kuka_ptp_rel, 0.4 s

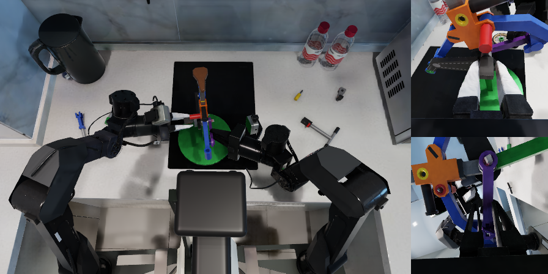R joints 30 102 -29 -68 31 90, 329 -45 190, 43 89 -16, -34 -1 -94, 11. L joints -25 103 -62 -23 -47 40, 373 29 207, 18 -93 -31, -98 -14 -15, 15. Camera 74 -20 929, 32 0 -95, -4 -100 -1

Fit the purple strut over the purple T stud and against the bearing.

R: PTP_REL {A1 -0.22, A2 0.59, A3 0.06, A4 -0.62, A5 0.23, A6 -0.03}
R: GRIP(0.0)
L: PTP_REL {A1 -0.08, A2 0.06, A3 0.03, A4 -0.23, A5 0.18, A6 0.15}
L: GRIP(0.0)
